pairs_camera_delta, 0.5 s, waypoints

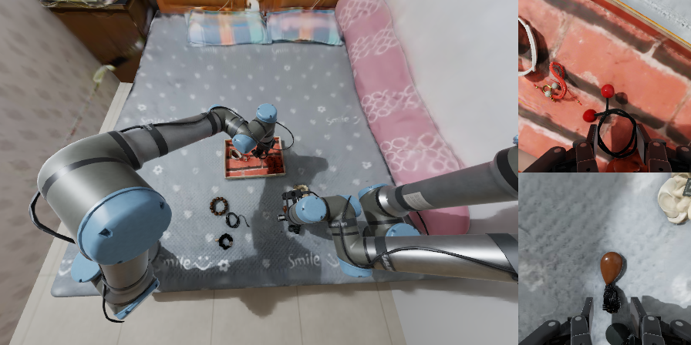R 143 217 704, -2 35 94, 99 -13 7, 44. L 21 -100 803, -3 35 94, 81 -54 22, 44. Camera 766, 2 -35 -94

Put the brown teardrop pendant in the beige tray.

R: position x=+0 y=+5 z=+14 rotation rx=+0.0 ry=+0.1 rz=-0.1 grip=-40 | L: position x=+0 y=+2 z=+9 rotation rx=-0.1 ry=-0.1 rz=-0.8 grip=-40
